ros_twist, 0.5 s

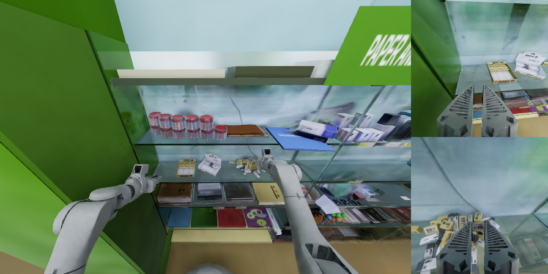R 693 -371 59, 79 -20 -58, -16 -98 12, 36. L 527 300 98, 80 -8 -59, -10 -99 0, 25. Base. Camera 59 25 638, 87 0 -50, -1 -100 0

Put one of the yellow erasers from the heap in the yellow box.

right_twist: {linear: {x: -0.023, y: 0.012, z: 0.060}, angular: {x: -0.08, y: -0.30, z: 0.00}}
right_gripper: {position: 0.028}
left_twist: {linear: {x: 0.000, y: 0.000, z: 0.000}, angular: {x: 0.00, y: 0.00, z: 0.00}}
left_gripper: {position: 0.025}
cmd_vel: {linear: {x: 0.000, y: 0.000}, angular: {z: 0.000}}
